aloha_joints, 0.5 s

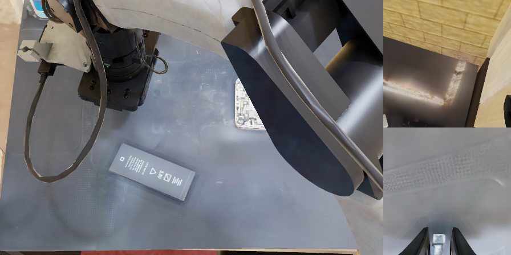R joints 30 122 89 -57 0 -27, 341 -33 13, -1 0 -100, 84 -54 -1, 19. L joints 18 52 64 -49 14 9, 273 279 292, 81 1 -59, 3 -100 2, 98. Camera 32 -5 700, 33 -12 -94, -32 -95 1
[0.322, 0.910, 1.116, -0.856, 0.250, 0.161, 1.00, 0.526, 2.128, 1.549, -1.002, -0.004, -0.472, 0.19]

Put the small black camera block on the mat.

[0.322, 0.910, 1.116, -0.856, 0.250, 0.161, 1.00, 0.526, 2.128, 1.545, -1.000, -0.002, -0.469, 0.00]
